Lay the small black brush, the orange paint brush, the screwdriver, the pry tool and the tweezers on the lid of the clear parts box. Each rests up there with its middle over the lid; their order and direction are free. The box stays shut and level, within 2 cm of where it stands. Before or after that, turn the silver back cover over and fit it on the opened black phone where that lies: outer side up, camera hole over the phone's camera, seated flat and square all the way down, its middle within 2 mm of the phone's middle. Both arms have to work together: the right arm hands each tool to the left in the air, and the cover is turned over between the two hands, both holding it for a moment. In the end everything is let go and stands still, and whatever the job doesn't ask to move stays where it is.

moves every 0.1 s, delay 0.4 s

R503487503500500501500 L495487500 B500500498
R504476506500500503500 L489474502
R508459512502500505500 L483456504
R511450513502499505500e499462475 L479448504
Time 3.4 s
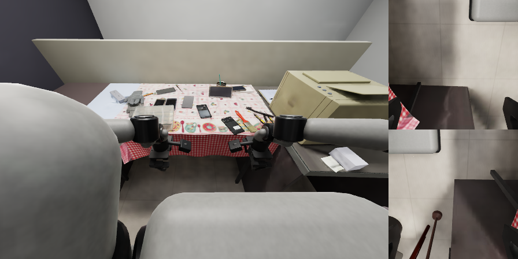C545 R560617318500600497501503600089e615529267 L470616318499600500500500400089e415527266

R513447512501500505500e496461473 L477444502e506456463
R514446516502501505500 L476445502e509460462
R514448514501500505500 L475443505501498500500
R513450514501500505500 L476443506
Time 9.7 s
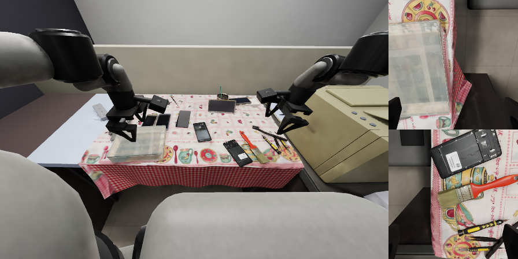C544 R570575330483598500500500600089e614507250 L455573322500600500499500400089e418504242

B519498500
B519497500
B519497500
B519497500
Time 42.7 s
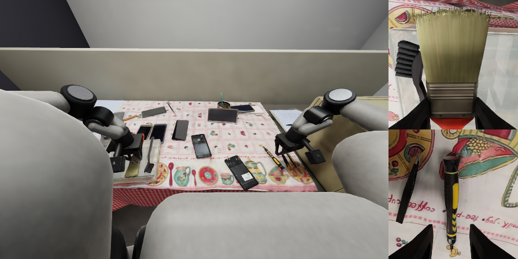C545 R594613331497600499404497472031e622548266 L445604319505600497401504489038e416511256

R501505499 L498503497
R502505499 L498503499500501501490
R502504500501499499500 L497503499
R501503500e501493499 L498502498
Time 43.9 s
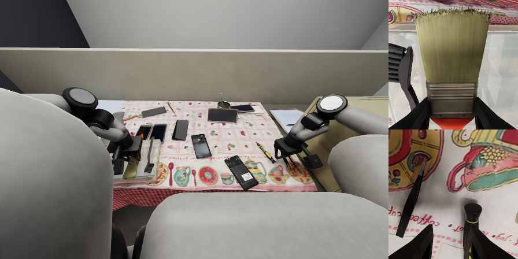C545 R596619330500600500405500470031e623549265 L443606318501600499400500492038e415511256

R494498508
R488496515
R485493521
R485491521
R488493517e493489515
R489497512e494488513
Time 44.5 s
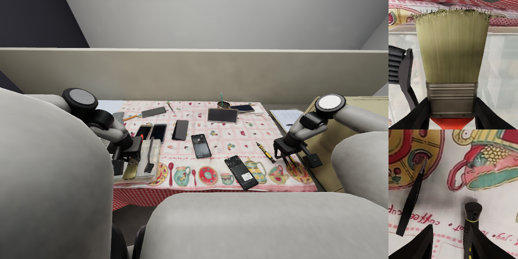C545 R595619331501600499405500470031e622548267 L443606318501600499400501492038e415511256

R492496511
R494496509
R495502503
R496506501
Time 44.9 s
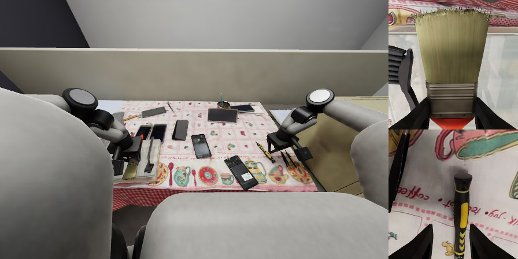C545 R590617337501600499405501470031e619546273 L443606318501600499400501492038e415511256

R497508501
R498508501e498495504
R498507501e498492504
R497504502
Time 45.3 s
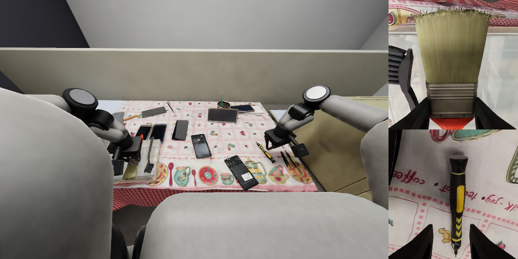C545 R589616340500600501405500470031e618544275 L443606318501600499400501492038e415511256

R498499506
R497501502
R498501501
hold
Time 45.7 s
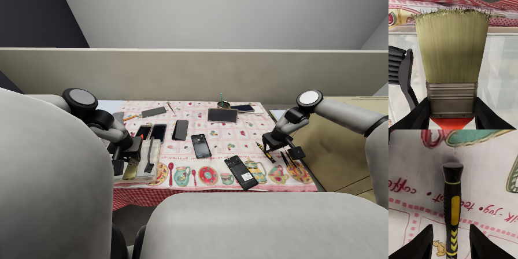C545 R588620340501600499405501469031e617544276 L443606318501600499400501492038e415511256

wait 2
R496504505 L500505501
R495506510 L500509501
R496505508 L500507500
R498505503500500500500e497496505 L501506500
R500507501e498494503 L501507502
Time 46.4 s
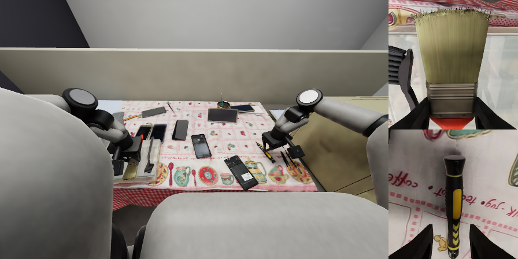C545 R588620341501600500405501470031e617544277 L442606318501600499400501492038e415511256

R499507501 L501508501
R501505501 L501506501
R498506499 L501504502
R498506499e498495502 L501504502
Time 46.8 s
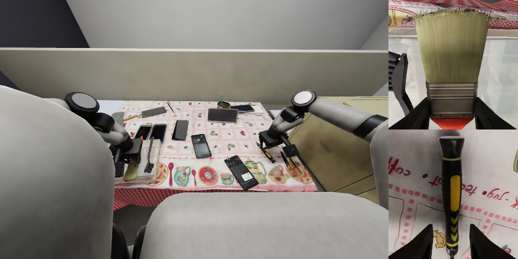C545 R586622344500600500404500470031e615546279 L442609318500600499400500491038e415512256

R498507499e498493503 L500505502
R500505498 L499505502
R501502502 L499505502
R500502501 L500503501
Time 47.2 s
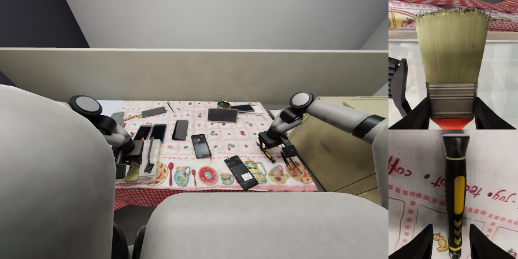C545 R587624345501600501404501471031e615546280 L443611318501600499400501492038e415513257

L500502501
hold
hold
hold
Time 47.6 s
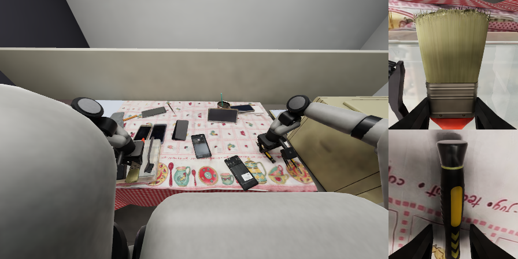C545 R586626344501600500404501470031e615545280 L443612318501600499400501492038e415513258

R500500500500500500469 L500501501501500501515
R500500500500500500469 L500501501501500500515
R500500500500500500483 L500500500500501500514
R500500500500500500489
R500500500500500500489
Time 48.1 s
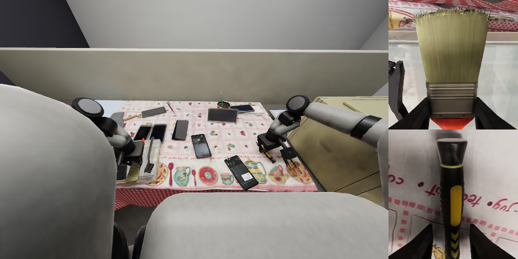C545 R586626344501600500404501470024e614545280 L442612318501600500400501491038e415513258

R500500500500500500489
hold
hold
hold
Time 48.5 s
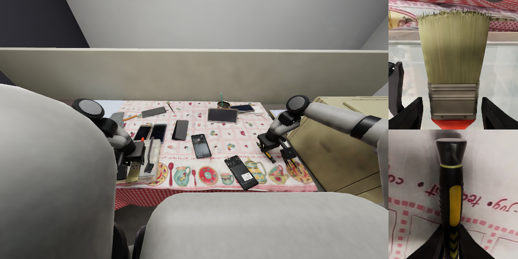C545 R586626344501600500404500470012e614544281 L443613318501600500400501492051e415513258

R498486499499501501490 L502488500499499499500
R495473498498502502490 L504477500498498498500
R489465497495506505490 L511470501496495493500
R485466494491510508490 L515471501494492490500
R482475491489510509490 L516479500492490488500
R478481493490510510490e488477510 L519485501492491487500
R475487492489510510490e488482510 L521490501492492487500
R475487494489511511490 L522491500492492487500
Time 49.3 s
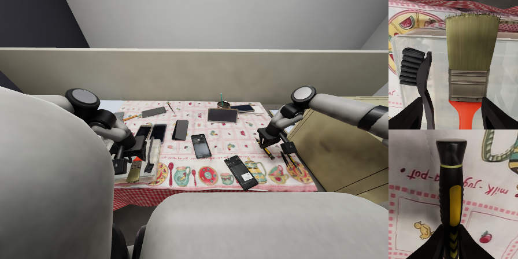C545 R582618344493600497403493475012e614539281 L446606318506600496401506490051e415512257

R475487495490510511490 L521492500491491487500
R477489493490510510490 L521493499491491487500
R478491491489510510490 L521494498491492487500
R478490492489510510490 L521494497490492487500
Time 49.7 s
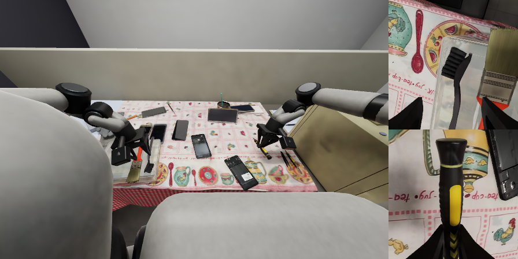C545 R572610339474595480404473497012e610530285 L455598318527595486406523474051e416512259

R478489493489511510490 L521494497490492487500
R477490492489511510490 L521493497490492487500
R478491491489510510490 L521494497490492487500
R478490491489510510490 L520494498491491487500
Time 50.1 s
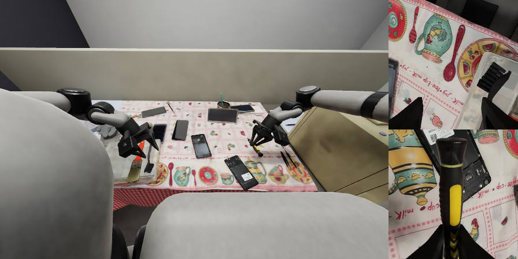C545 R562605336454585472411457516012e607528287 L463594318547586480416536460051e416514261

R478491491489511510490 L521494498491491487500
R478490491489511511490 L521493499490491486500
R476489490488510512490 L522492500490491486500
R479490491488511511490 L522493500490491486500
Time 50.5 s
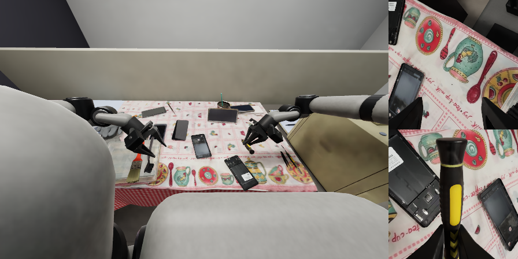C545 R552601333437571469423448537012e606527287 L472590318564573476429545446051e416516263

R478491490488511511490 L522492500491490486500
R477490490488511512490 L523492500491490486500
R478490490488512512490 L523491499490491486500
R478491489488512512490 L522491499490491486500
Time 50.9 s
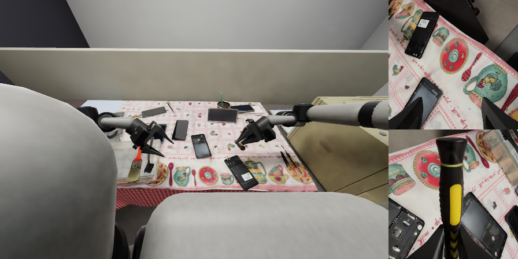C545 R542597331422555470439444556012e606527286 L480587318578557476444549433051e415518265

R478491490488511511490 L523491499490491485500
R478491491488511511490 L523492500490491485500
R477490490488511512490 L523492500490491486500
R478491490487512512490 L524491500490491486500
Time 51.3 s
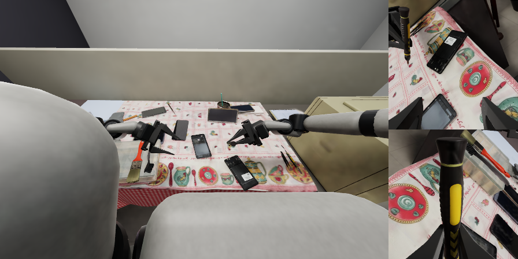C545 R532592328410536476459445572012e608528284 L488584318590539481463549421051e415521265

R479492490487511512490 L528491500491491486500
R481492491489510511490 L530493500491492487500
R489495494492506506490 L521496499494496492500
R493498495494504504490 L517498500496497496500
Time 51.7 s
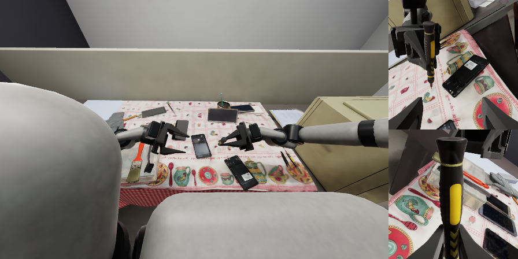C545 R522588325402517486480452585012e609529282 L496580318598519489482545412051e415525267

R495498497496504503490 L517498501496496497500
R495498496496503503490 L519497498497498496500
R496500495496502502490 L516499498498499497500
R499501497497502501490 L509501499
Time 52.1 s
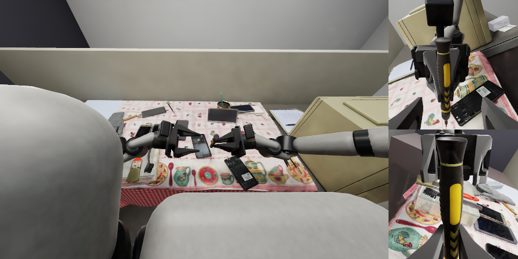C545 R515585322400504496495461592012e609532281 L506578318600504496495538408051e415529269

R499501497 L508501498
R500501498 L507501499
R501501498 L509500498
R501501498 L507501498
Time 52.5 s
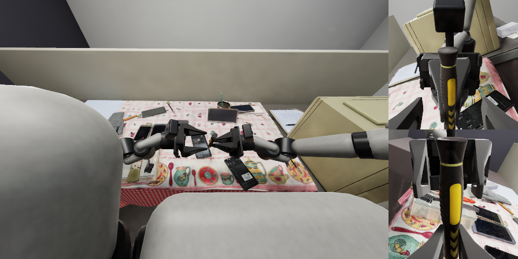C545 R514584322400501499499464593012e610532281 L512576319600500499499536407051e416530271

R501501497 L507501498
R500500498 L506501499
L507500499
L505501499
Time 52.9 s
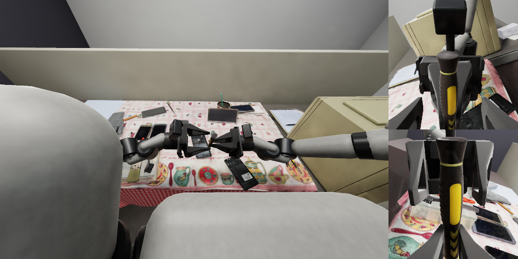C545 R514584322400500500500464593012e610533281 L514576319600500499500536407051e416531272

L504501498
L502501499
hold
hold
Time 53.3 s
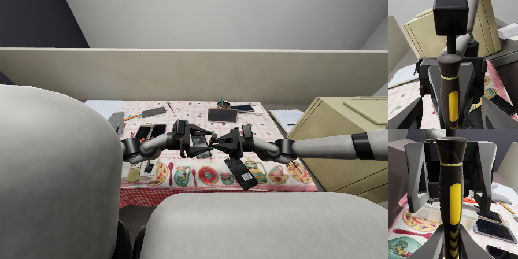C545 R514584322400500500500465594012e610533281 L516577319600500499499536407051e416532273

hold
hold
hold
hold
hold
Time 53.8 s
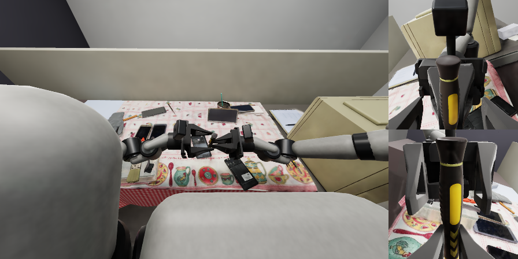C545 R514584322400500500500466594012e610533281 L517577318600500499499535406051e416532273

L500500500499500500460
L500499500499500500460
L500500500500500500463
L500500499500500500483
L500500499500500500486
L500500499500501500486
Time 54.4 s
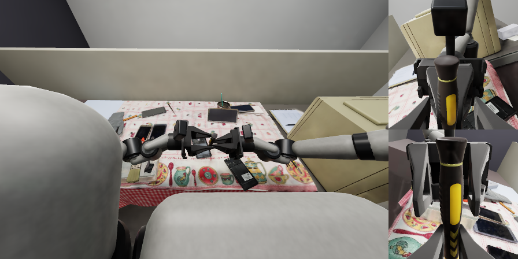C545 R514584321400500500500466594012e610533281 L517577318600500500500535406027e416532273

L500499499500501500486
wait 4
R500500500500500500517
R500500500500500500517
R500500500500500500515
hold
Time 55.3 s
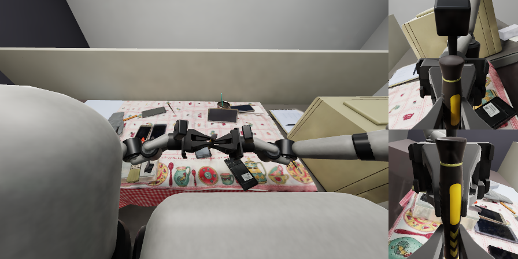C545 R513584321400500500500466594012e610533281 L517577319600500500500534406015e416532273

hold
hold
hold
R514501500501499499500 L488501501501500501490
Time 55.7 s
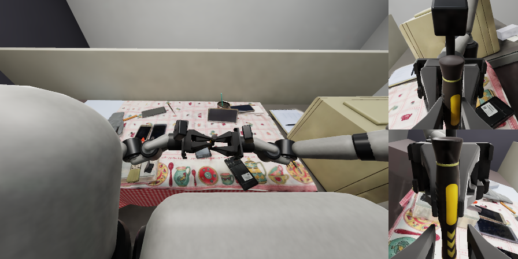C545 R513584321400500500500466594027e610532281 L517577318600500499499534406015e416532273

R527502501502498497500 L476501501502501503490
R537506501506494492500 L467505501504504507490
R538507502508491488500 L463508504507505511490
R524502503507493492500 L476503505506503508490
R521502503507493491500 L479503504506504509490
R524506500509490488500 L475506501508507512490
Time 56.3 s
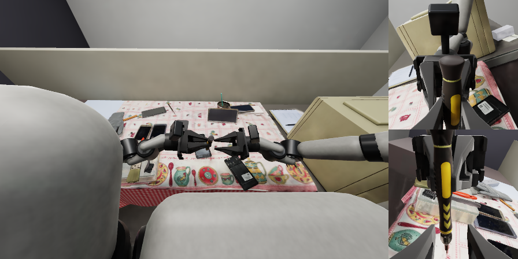C545 R520585321400503498497465594027e611531279 L513577317600502495495536407015e416531271

R529507503511489486500 L469507503510507514490
R530506504511489486500 L469507502509508515490
R529507501510488485500 L470508502509508515490
R530508502510488485500 L469507503510508514490
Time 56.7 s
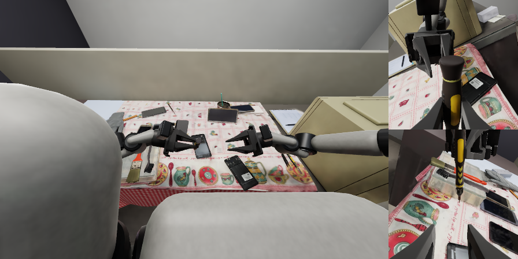C545 R531588322402517489483458589027e612527277 L503579317598515489484542411015e415526268

R530507503511488486500 L469507502509508514490
R530508503510489486500 L469507502509508514490
R529508502510488485500 L469507502509508514490
R529507503510488485500 L468507502509508514490
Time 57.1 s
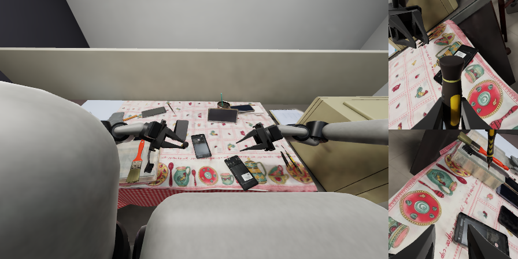C545 R542591323410538479462452579027e611524276 L492582317592535481465548420015e415521266

R529506504510488485500 L469508502509508515490
R530508503510489485500 L469508503509507515490
R530508503510488486500e503499497 L469508502509508514490
R530507503510489486500 L467508502509508514490
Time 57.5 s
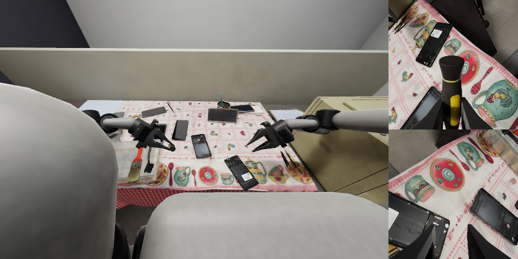C545 R555594325423558474441451565027e611521276 L481585317581553476447549431015e415518264

R532509502509489485500 L468509502509508514490
R531511498508489486500 L468509502509507514490
R529508503509489487500 L469510503509507514490
R530507503510489487500 L470509503509507513490
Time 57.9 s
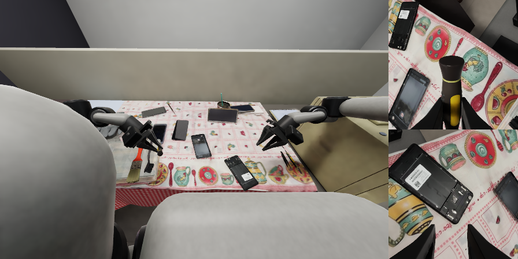C545 R566597328440576474423456547027e611519276 L470589317566571475430545445015e415516263

R531508503509489486500 L471509503509508513490
R532509501508490486500 L472509502509508513490
R533510502509490486500 L472510501509508512490
R534510503509489487500 L472511501509508512490
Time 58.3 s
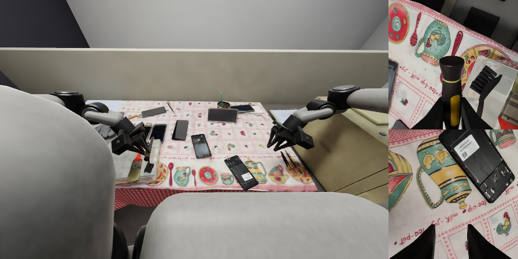C545 R579601329462590477410469530027e612519274 L458594318547585478416535459015e415514262

R535511503508490487500 L472512501508507512490
R536512503508491487500 L475512501508506511490
R526510501506494491500 L482508501506504508490
R523511501504496494500 L486506500504503506490
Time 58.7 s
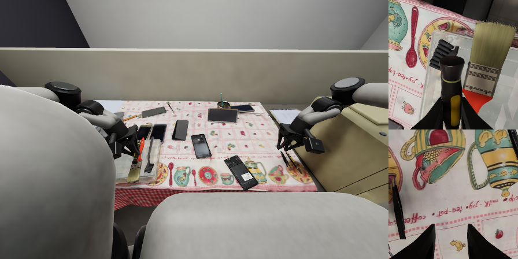C545 R592604330484598486402485512027e614518271 L446598319527595485406523474015e415513260

R523512503503496495500 L486506502504503506490
R522512503503497495500 L487506502504503505490
R517511501502498496500 L489504501503502504490
R513508501502498497500 L492503501502501503490
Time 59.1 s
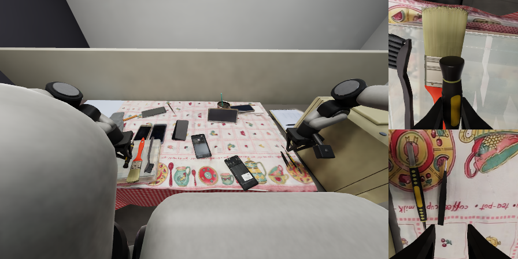C545 R604608331499600495400499500027e617520268 L438602319513599492402511484015e415512257

R509507502502498498500 L493503501502501503490
R505508501 L494503500502501502490
R503508501 L495502499502501502490
R502506502 L495502499
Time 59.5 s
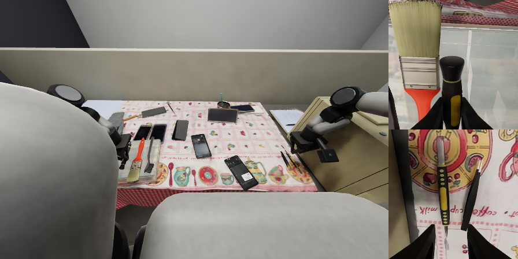C545 R612613332505600498400505496027e617522268 L434605319506600496401505489015e415512256

R502505503 L496502499
R502504503 L496502499501500501490
R502505502 L495502499
R502505502501499498500 L496502499500500501490
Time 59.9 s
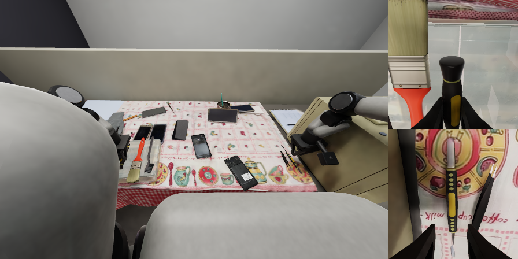C545 R614616332506600499400506495027e618523268 L432605320502600499400502491015e415511255

R502504502 L496502499
R502503502 L497502499
R502502501 L498501499
L498501499
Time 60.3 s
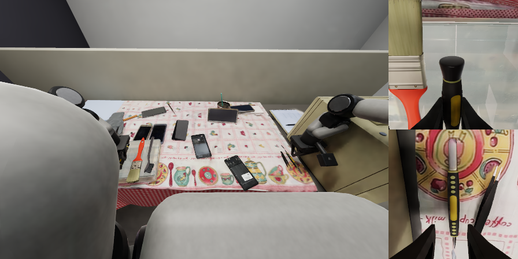C545 R614617332506600499400506495027e618524268 L431606320501600500400501491015e415511255

L498501499
L497501499
hold
hold
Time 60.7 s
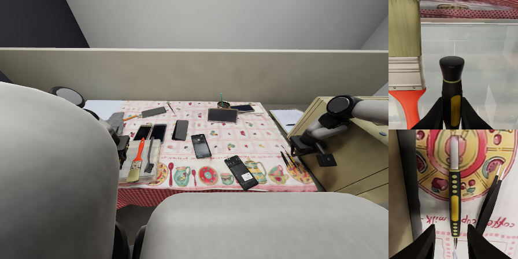C545 R615618332507600500400507495027e618524268 L431606320501600500400501492015e415511255

hold
hold
hold
R499505496 L500504500
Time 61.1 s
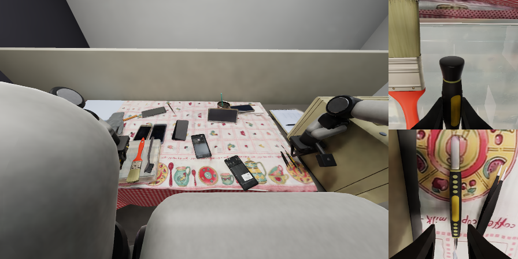C545 R615618332507600500400507495027e618524268 L431606319501600500400501492015e415512255

R499509493500499500500 L500508500
R500508493 L501507500
R502509492 L501507501501501500490
R501509494 L500506502
R500510495 L501507500
R499508495 L502505501
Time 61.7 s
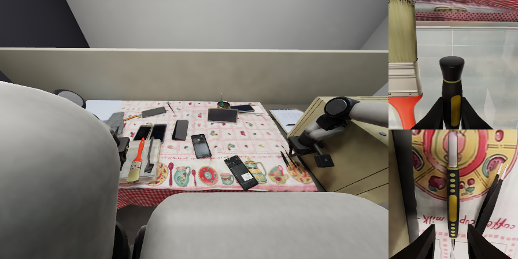C545 R614620333508600501401508494027e618525268 L430608319501600499400501491015e414512255

R499507496 L502504502
R499507496 L502504502
R499507497 L503504502
R499507497 L503504502
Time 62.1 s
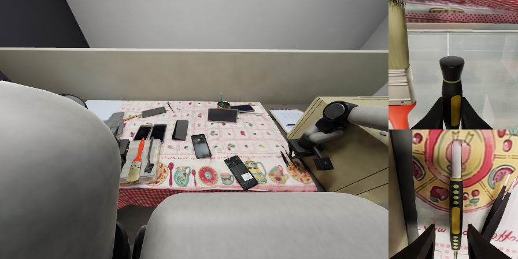C545 R615623332509600501401509493027e618526268 L429610319500600500400500492015e414513255

R500507497 L503504502
R499505497 L502503502
R499503497 L502502502
R499502497 L502501502
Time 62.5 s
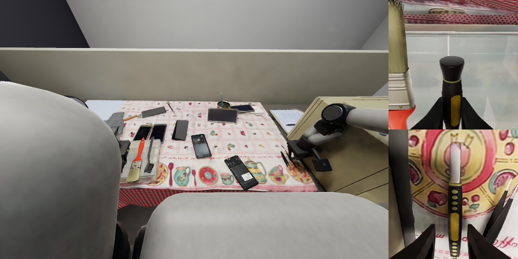C545 R615624332509600501401509493027e618526268 L430612319500600500400500492015e414513256

R500502497 L501501502
R500502497 L501501502
R500501498 L501500502
L501500502
